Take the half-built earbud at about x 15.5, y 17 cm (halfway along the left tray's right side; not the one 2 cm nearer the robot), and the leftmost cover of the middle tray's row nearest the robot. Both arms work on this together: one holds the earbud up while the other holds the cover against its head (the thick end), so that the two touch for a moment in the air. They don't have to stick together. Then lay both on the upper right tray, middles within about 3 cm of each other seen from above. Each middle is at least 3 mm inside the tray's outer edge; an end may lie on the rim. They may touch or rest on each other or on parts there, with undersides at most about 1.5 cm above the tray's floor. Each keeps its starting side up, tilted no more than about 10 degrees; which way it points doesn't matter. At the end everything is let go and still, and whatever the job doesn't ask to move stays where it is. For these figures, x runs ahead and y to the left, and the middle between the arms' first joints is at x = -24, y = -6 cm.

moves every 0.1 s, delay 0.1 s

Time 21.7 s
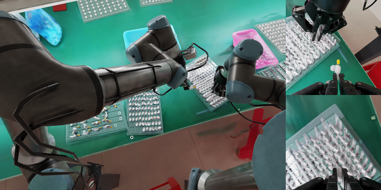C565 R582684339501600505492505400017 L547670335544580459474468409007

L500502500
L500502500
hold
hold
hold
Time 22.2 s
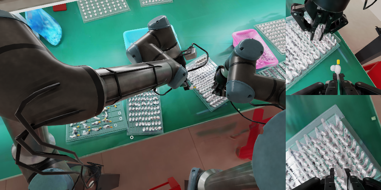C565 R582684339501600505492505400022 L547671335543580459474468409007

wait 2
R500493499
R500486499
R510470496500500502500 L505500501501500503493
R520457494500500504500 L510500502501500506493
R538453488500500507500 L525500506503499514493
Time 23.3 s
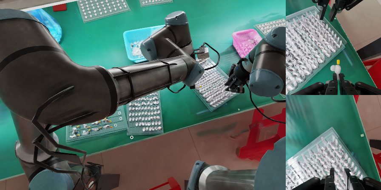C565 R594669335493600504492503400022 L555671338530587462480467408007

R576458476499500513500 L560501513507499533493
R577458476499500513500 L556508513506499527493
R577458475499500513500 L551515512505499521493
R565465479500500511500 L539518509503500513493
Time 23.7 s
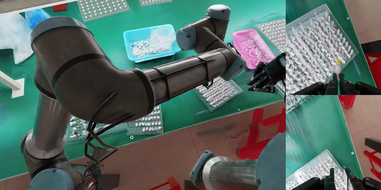C565 R613659330483598502492501400022 L569672341506594467489468406007

R552472483500500509500 L530519507502500508493
R534482489500500506500 L519514505501500504493
R521489493500500503500 L511509503
R511494496 L506505502
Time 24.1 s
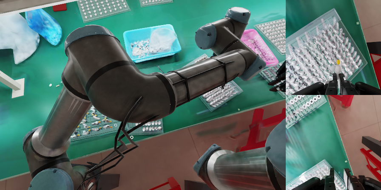C565 R626652325475597502492500400022 L577676343498595469492469405007

R505497498 L503503501
R502499499 L501502500
hold
hold
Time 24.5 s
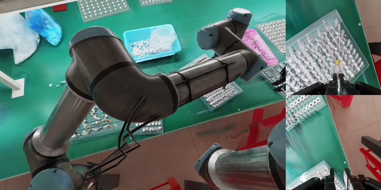C565 R628651325474597502492500400022 L578677343497595469492469405007

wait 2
L500505500
L500510500
L500513500
L500515500
L500514500
L500512500
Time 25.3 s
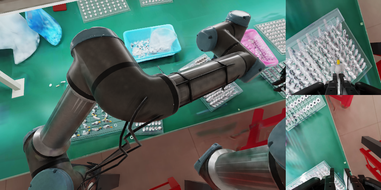C565 R628651325475597502492500400022 L579680343498595469492469405007

L499509500
L499507500
L499504500
L499502500
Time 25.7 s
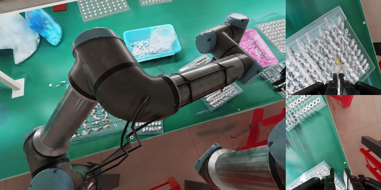C565 R628651325475597502492500400022 L579682343498595469492469405007

hold
hold
hold
L500500500500500500514
L500500500500500500511
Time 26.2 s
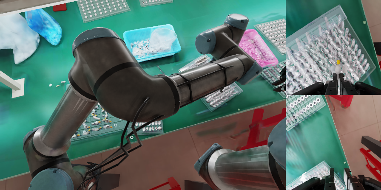C565 R628651325474597502492500400022 L578683343497595469492469405007

L500500500500500500511
L500500500500500500511
L500500500500500500506
hold
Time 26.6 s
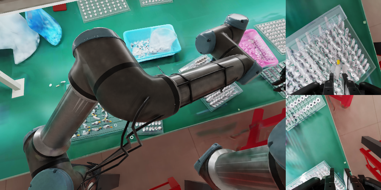C565 R628651325474597502492500400022 L578683343497595469492469405018

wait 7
L500497501
L500493502
L500483504
L500473507
L496462503
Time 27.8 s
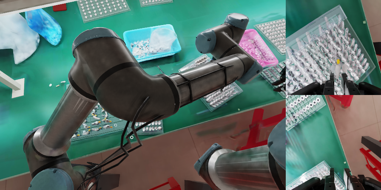C565 R628651325474597502492500400022 L578682343497595469493469405017

L492452499
L491455496
L491461495
L493472496
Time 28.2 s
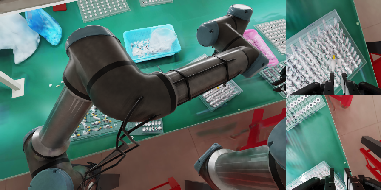C565 R628651325474597502492500400022 L577673344497595469493469405017

L495482497
L497489498
L498494499
L499496500
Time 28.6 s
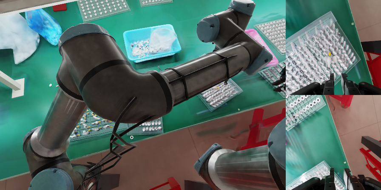C565 R628651325474597502492500400022 L576668343497595469492469405017

L500497500
L500497500
L500498500
hold
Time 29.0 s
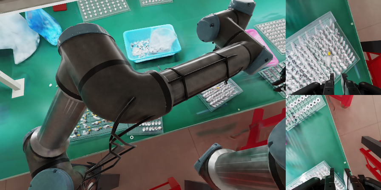C565 R628651325474597502492500400022 L575667343497595469492469405017

hold
hold
hold
hold
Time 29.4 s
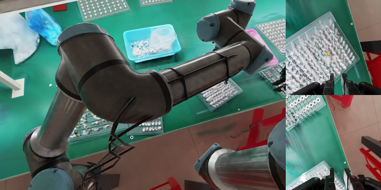C565 R628651325474597502492500400022 L575667343497595469492469405017

hold
hold
hold
hold
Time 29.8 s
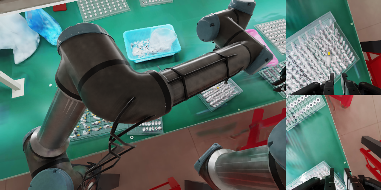C565 R628651325474597502492500400022 L575667343497595469492469405017

hold
hold
hold
hold
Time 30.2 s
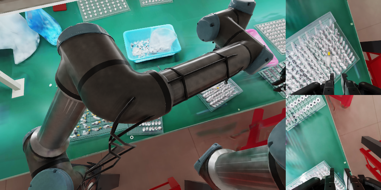C565 R628651325474597502492500400022 L575667343497595469492469405017

done
